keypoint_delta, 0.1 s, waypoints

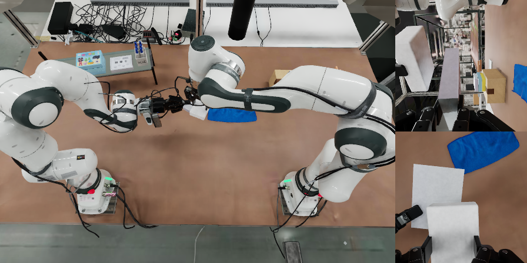R 29 808 478, 1 100 0, 91 -1 -42, 59. L -28 884 538, 100 -1 8, 1 100 4, 25. Camera 1159, 2 91 40, 100 -2 0

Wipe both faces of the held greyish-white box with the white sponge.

R490529502536500485462501513 L501509498500478499501527502
